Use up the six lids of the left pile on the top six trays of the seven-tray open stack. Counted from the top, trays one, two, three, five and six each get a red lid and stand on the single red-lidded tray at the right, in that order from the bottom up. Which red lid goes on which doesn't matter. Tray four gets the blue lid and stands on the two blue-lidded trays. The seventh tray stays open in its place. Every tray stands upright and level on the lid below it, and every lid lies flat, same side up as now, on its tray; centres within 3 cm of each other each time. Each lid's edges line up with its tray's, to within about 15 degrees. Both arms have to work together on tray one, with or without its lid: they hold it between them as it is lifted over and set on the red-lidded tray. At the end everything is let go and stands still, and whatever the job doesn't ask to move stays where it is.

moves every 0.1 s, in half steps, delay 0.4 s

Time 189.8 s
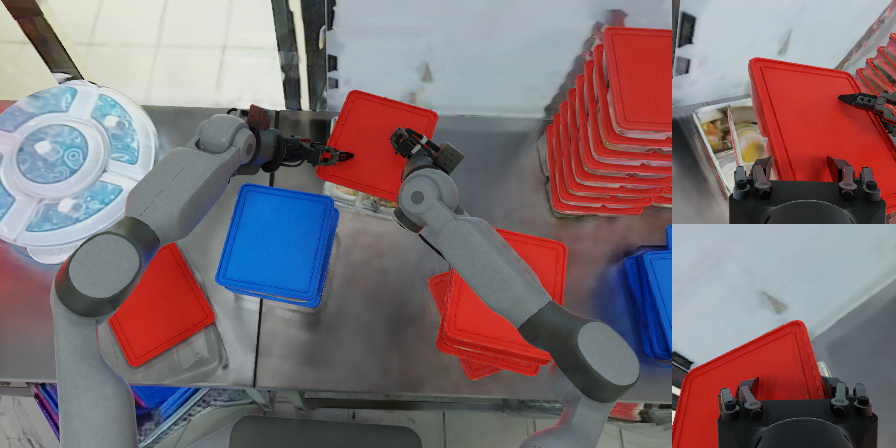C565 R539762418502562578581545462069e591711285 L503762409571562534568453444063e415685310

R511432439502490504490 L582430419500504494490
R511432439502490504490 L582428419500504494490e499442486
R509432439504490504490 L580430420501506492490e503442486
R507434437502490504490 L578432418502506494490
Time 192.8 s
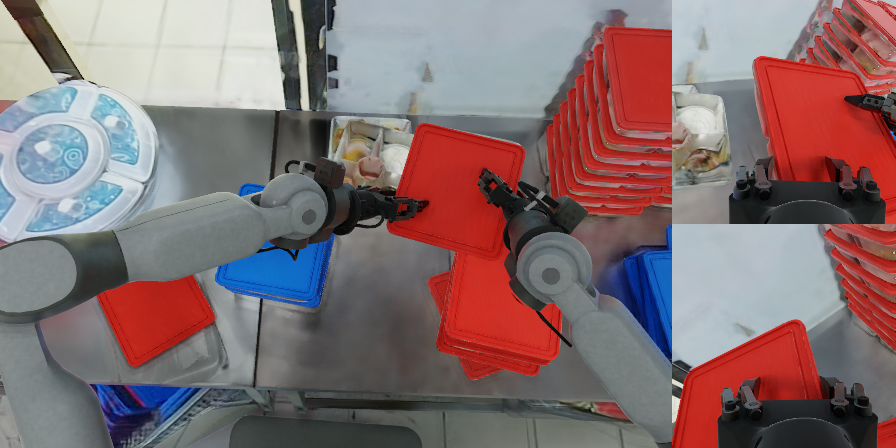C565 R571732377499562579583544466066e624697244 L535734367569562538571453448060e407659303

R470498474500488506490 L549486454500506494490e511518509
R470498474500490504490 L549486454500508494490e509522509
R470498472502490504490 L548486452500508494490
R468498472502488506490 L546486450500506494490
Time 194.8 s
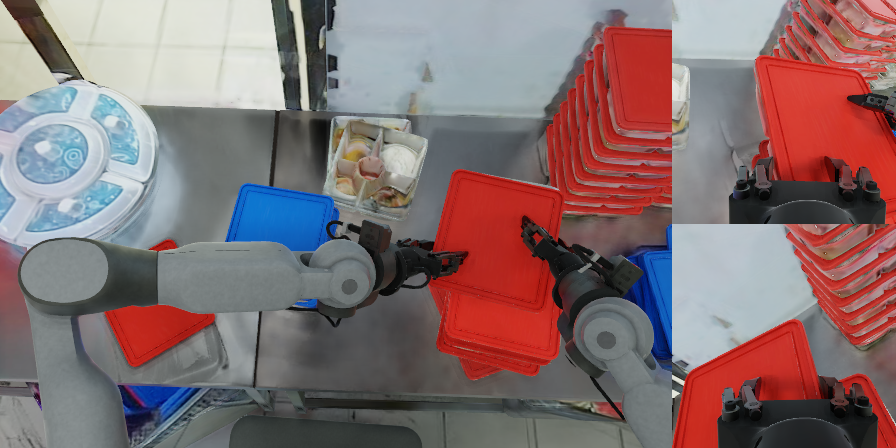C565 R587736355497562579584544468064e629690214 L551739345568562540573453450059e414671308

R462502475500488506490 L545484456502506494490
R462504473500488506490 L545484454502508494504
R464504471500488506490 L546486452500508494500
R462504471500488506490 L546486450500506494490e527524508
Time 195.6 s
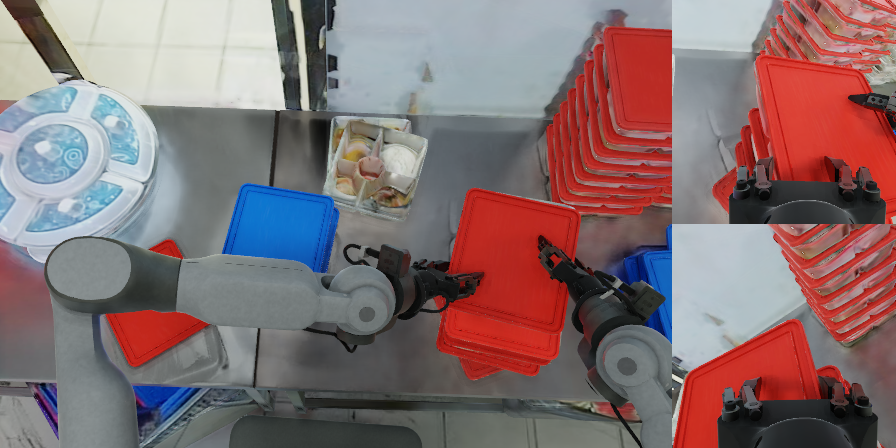C565 R594738347497562579584544468064e627686202 L558741336567562541573453451059e420675310

R456524477498488506490 L539502459502508494500
R454522479498488506490 L537500461502508494500
R449520486498488506490 L532498467502508494500e514528503
R445522490498488506490 L528502472500508494500e510530503
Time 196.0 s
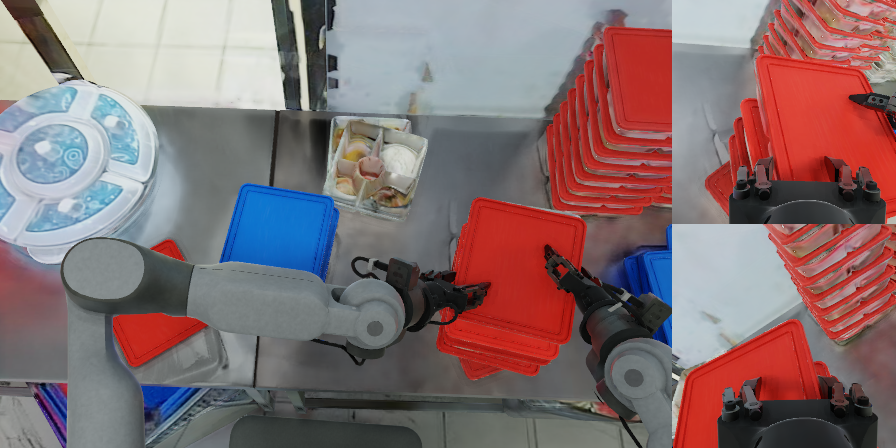C565 R597740343497561579584544470064e626684197 L561744332566562541574453452059e423680311

R443522492498488506490 L522504474498506494490
R441518495499488508490 L518506475498506496490
R452514498499486508516 L506504473500506496517
R464510499499486508516 L494504470500508496517
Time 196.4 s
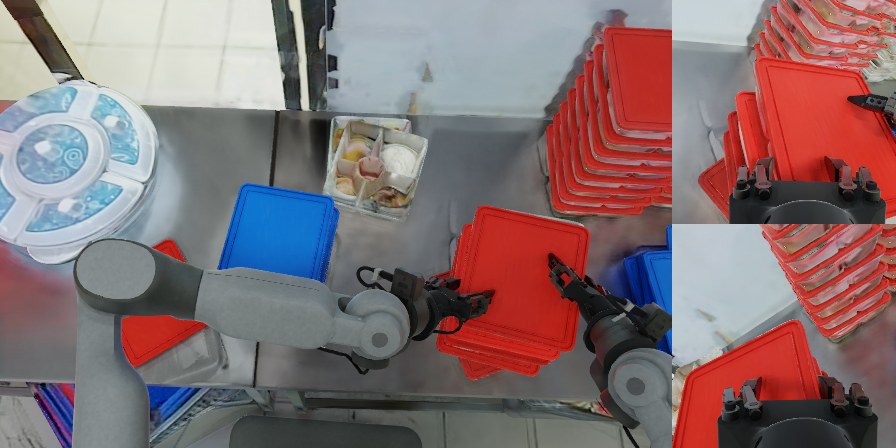C565 R599744341497561579585544469063e625683194 L563746330567561542573453451059e425682312

R478506500498490506512 L490502475498506498513e478518498
R508496501500498502513 L481500489498502500512e476516496
R524492498502500500511 L476496500498500498510
R520492498502500500507 L484498501500500500507
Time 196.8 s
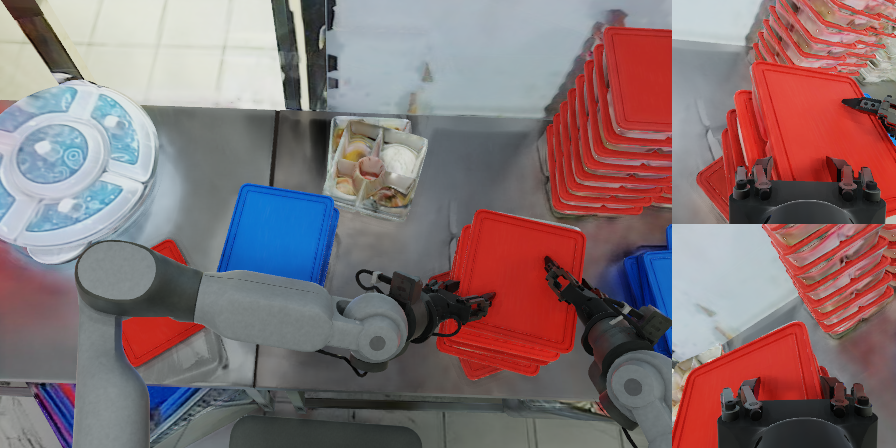C565 R597747341494562579585545472071e625682194 L563747329569560541572452450067e424685312

R514476497 L494478496
R508458499 L498460496
R508418503 L500422498
R504392504 L500400500
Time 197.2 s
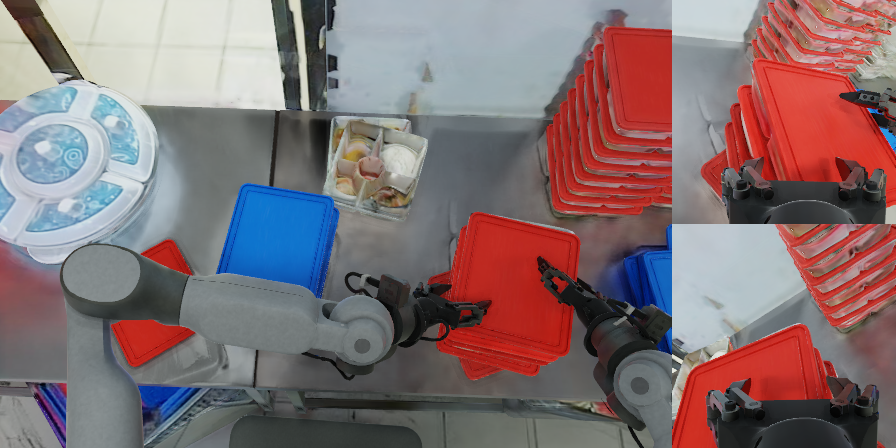C565 R597747340490562578585546474087e625682194 L559747327569560540571451450083e419686311

R503420508 L504426500
R503464508 L502474500
R500496500 L500504498
L500504498
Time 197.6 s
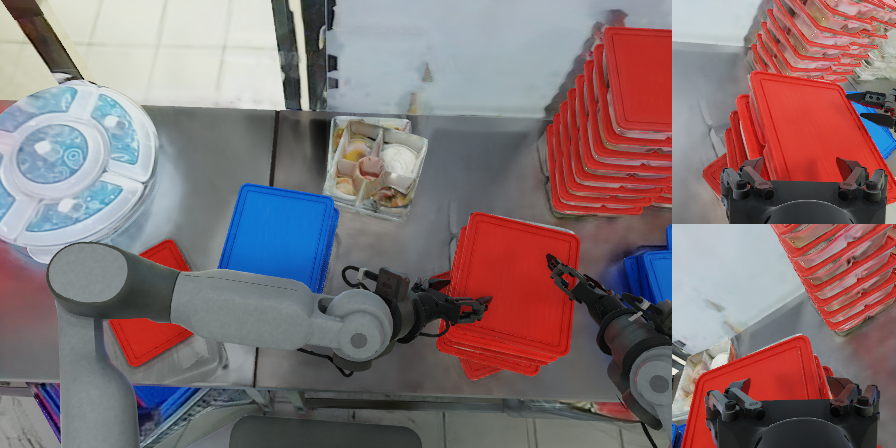C565 R599738339490563577585546474088e625683192 L558737327569561540572452450084e418682310

L500504498
hold
hold
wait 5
L500500502e498500500
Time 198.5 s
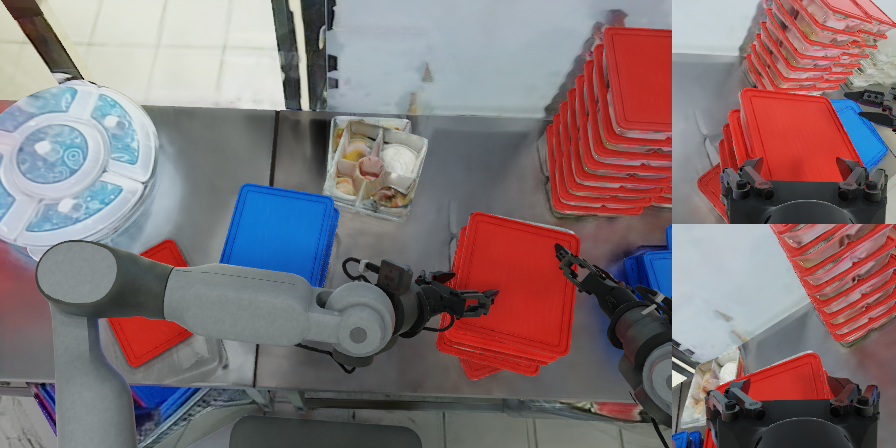C565 R599731340490561578585546474088e625683192 L558731327569560540571451449084e417678310

L499498510504500500500e498498500
L498496522508500499500e496496498
L495494537514498499500e496492498
L494490549518498499500e496486498
L492488555522498500500e496484496
L489482565528498500500e496482496
L487480567530498500500e494480494
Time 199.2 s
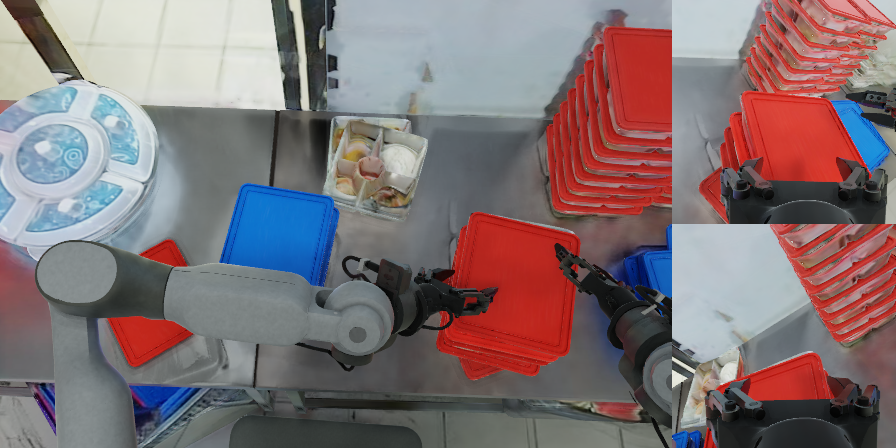C565 R599731340490561578585546474088e625683192 L558731329570558542571453447084e417678310

L481478572532498502500e494478494
L481472572538500503500e494476494
L480468574540502505500e491474493
L479468570541506507500e491472493
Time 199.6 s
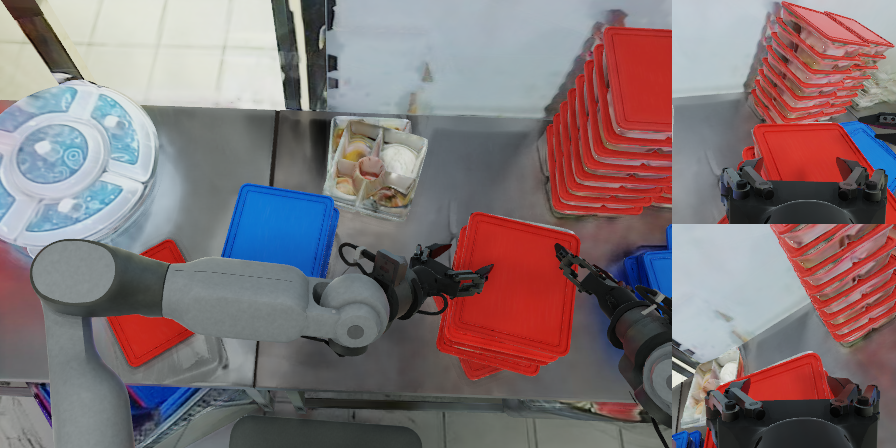C565 R599731340490561578585546474088e625683192 L556728341570550552571463440084e416675309

L477464568545508507500e489470491
L475464562547508508500e489470491
L474468554547510512500e491468489
L476468548547514516500e489468487
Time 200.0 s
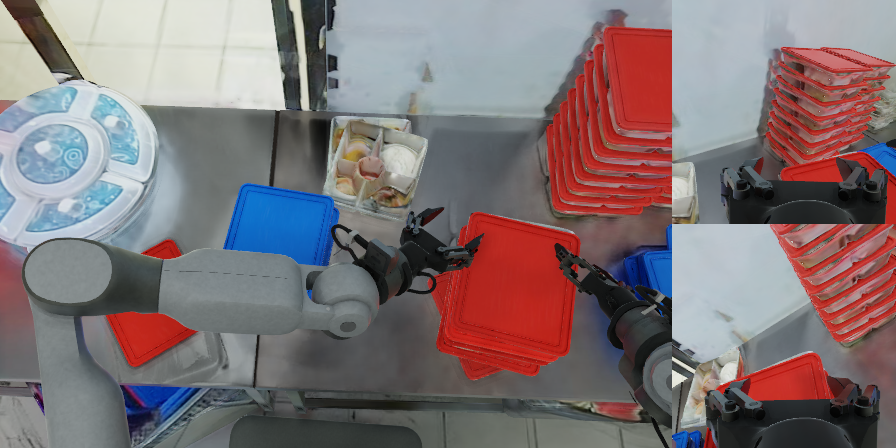C565 R599731340490561578585546474088e625683192 L553723355570536562570482431084e415670308

L473472542550516520500e489466487
L469478535550518522500e489466485
L468490527546522525500e487466485
L464500523546522528500e487466483
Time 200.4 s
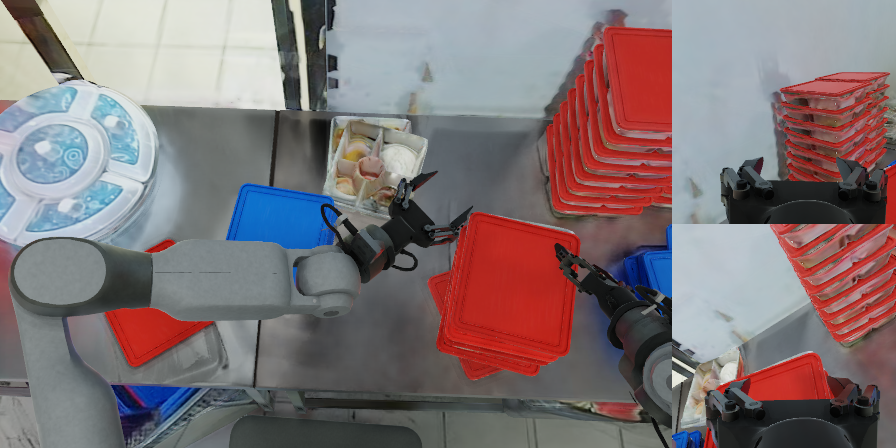C565 R599731340490561578585546474088e625683192 L549716366573519565564512424084e413665306

L459510517545522533500e489466483
L453524512543524537500e488466481
L443534512541524539500e486466481
L433548511537524543500e486468479
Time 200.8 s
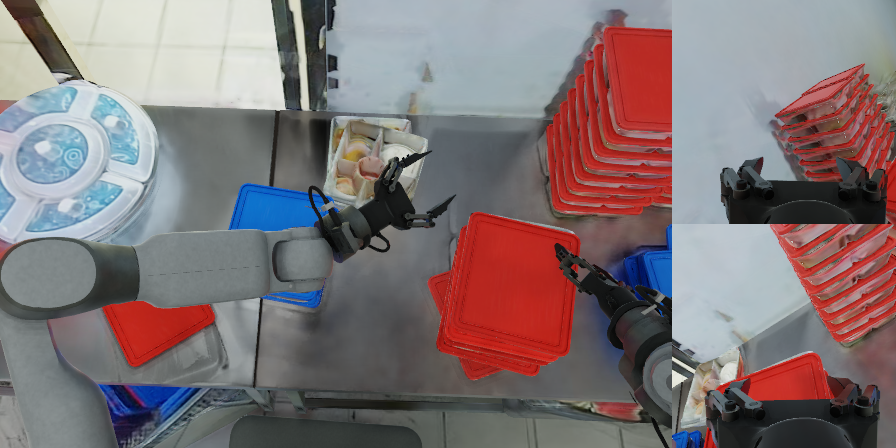C565 R599730340490561578585546474088e625683192 L544712371581510558547549426084e410658303

L423556510536524547500e486468479
L411562513532524550500e488468479
L397568516528524552500e488470479
L383570519526522552500e488472477
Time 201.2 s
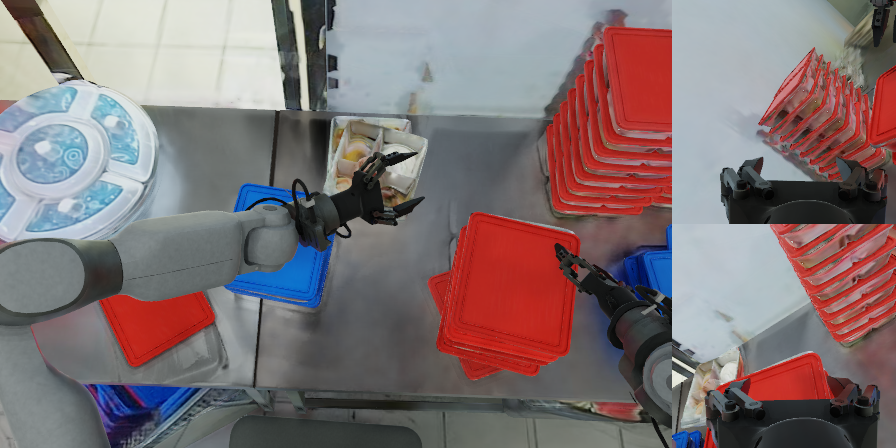C565 R599730340490561578585546474088e625683192 L534719372587517546516579440084e408652300

L369570522524518552500e488472477
L355568521522518554500e488472477
L347562522518516555500e488474477
L337554525516514555500e488476477
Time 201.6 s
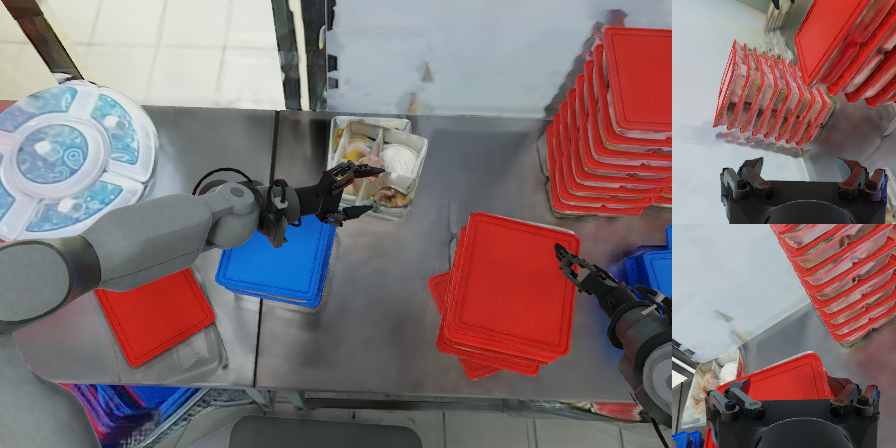C565 R599730340490561578585546474088e625683192 L516733373585540535474588460084e406646296

L333546523514512555500e490478479
L329536523510510553500e490478479
L331526519508508550500e490480481
L333516519508506548500e490482481
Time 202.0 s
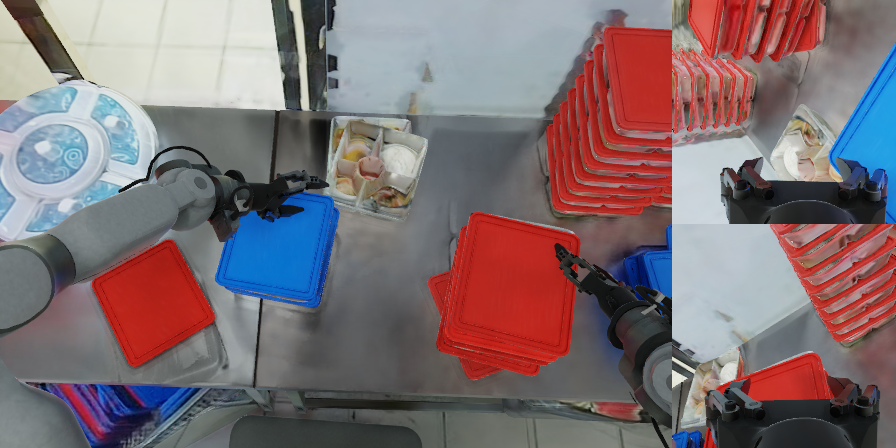C565 R599730340490561578585546474088e625683192 L486748376567566532437574479084e403641291

L339508515506506546500e492484481
L350500512505506542500e493484483
L360492511505504538500e493486483
L374488506503502534500e493488485
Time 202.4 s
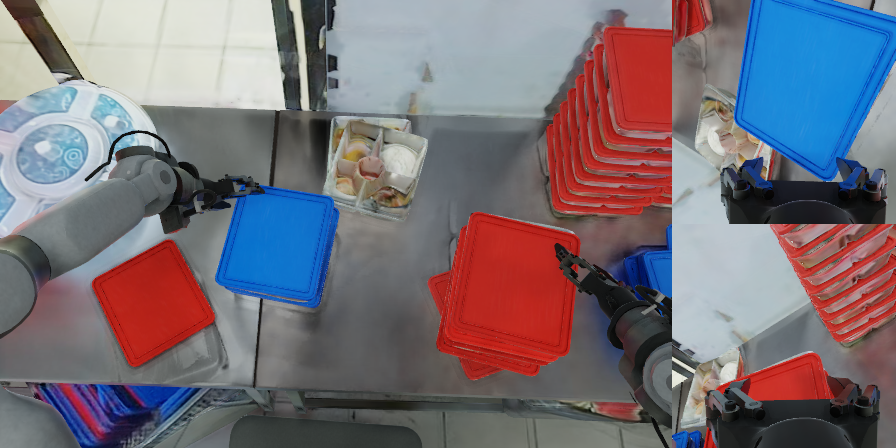C565 R599730340490561578585546474088e625683192 L452757380541585533412546489084e402637287

L390486505502502528500e495490486
L408486503502502524500e495492488
L426486502502500520500e495494490
L448486502501500514500e498494494
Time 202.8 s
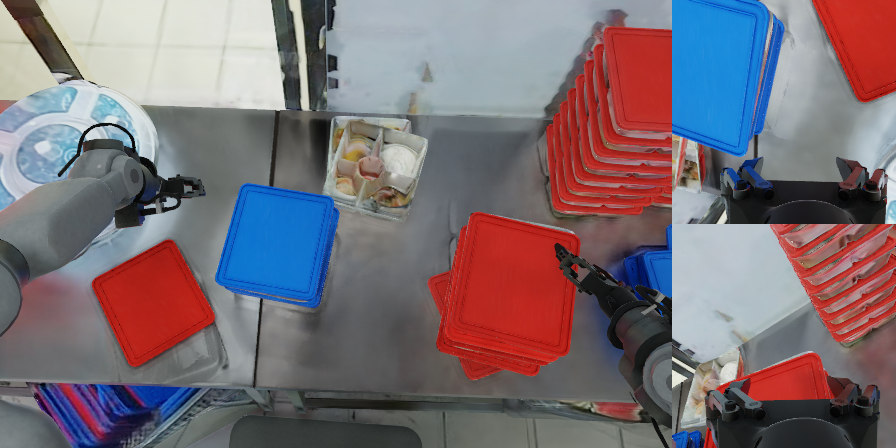C565 R599730340490561578585546474088e625683192 L422757381515593534402518494084e400634284

L470490502501500508500e500496496
L488494503e500498498
L496496502
L498496502
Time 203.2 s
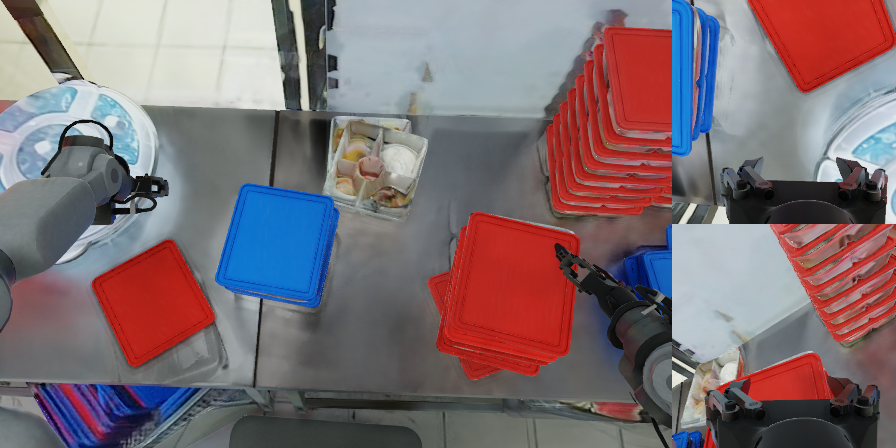C565 R599730340490561578585546474088e625683192 L404755381501594535400502495084e399633282

L500496502
hold
hold
hold
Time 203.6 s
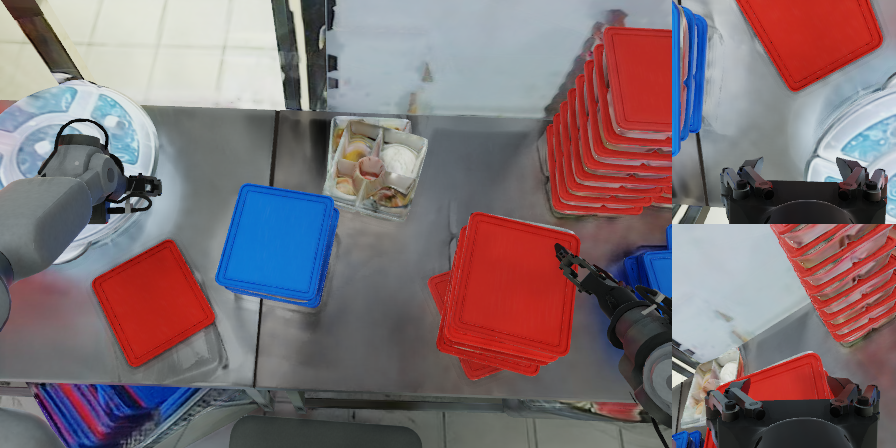C565 R599730340490561578585546474088e625683192 L402755382498594535400500495084e399632282

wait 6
L500512500500500500474
L500524500500500500474
L500534498500500500481
L498530496500500498495
L500530496e485518507
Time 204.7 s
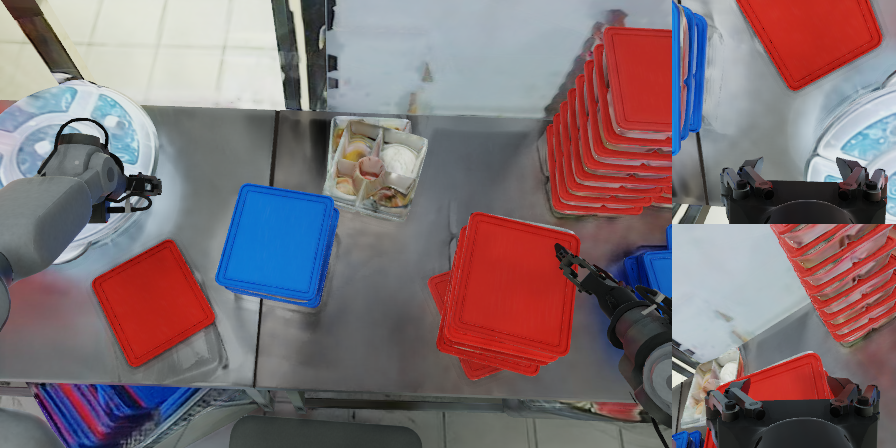C565 R599730340490561578585546474088e625683192 L402755382498594535400500495081e399632282

L502532496
L502534498
L500528498
L500528498
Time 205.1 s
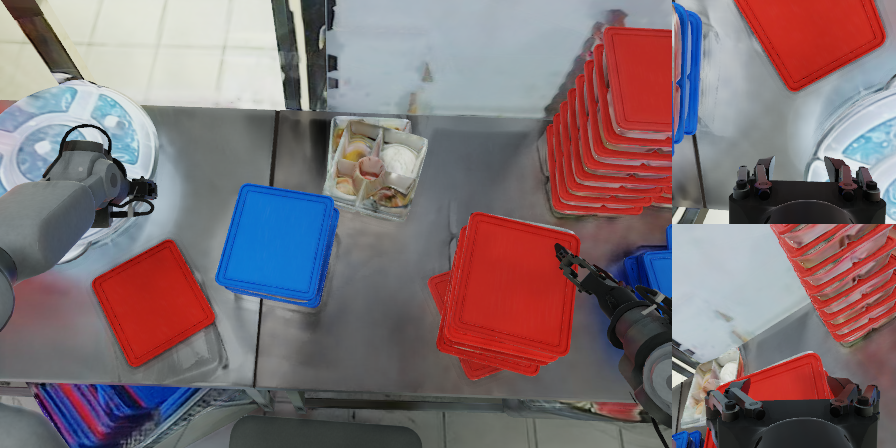C565 R599730340490561578585546474088e625683192 L401759382498593536400500495059e399635284

L500530500
L500534498
L500528498
L502526498
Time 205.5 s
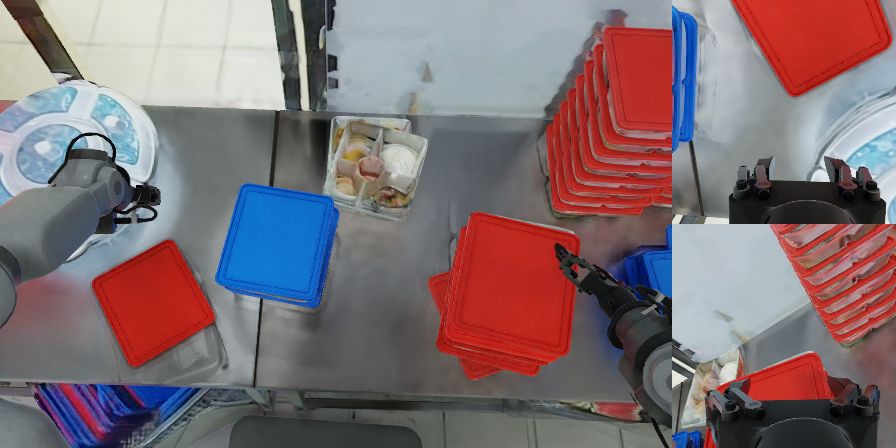C565 R599730340490561578585546474088e625683192 L401765382499593536400500495059e397638286

L502530500
L502534498e489524511
L500528498e487522507
L500526498
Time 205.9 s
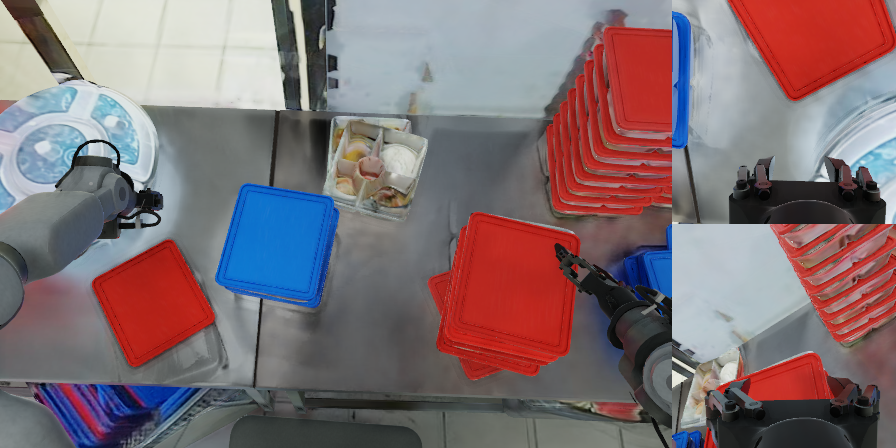C565 R599730340490561578585546474088e625683192 L401770382498593536400500495059e397641288

L500530500
L500534498
L500528498
L502526498
